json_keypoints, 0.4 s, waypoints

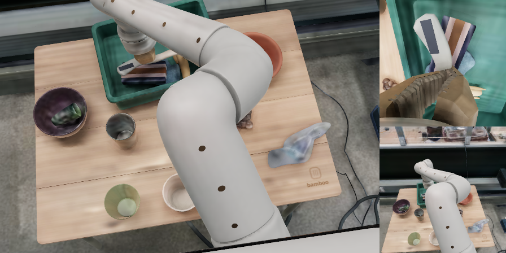R 740 52 99, -15 -12 -98, 98 14 -16, 22. Camera 154 18 1082, 36 -5 -93, -14 -99 0
{"arm": {"points": [757.3, 66.6, 217.1, 719.0, 48.9, 102.8, 760.1, 54.8, 95.9]}}

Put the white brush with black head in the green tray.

{"arm": {"points": [757.3, 67.4, 205.1, 730.0, 49.9, 89.2, 749.5, 52.8, 85.8]}}
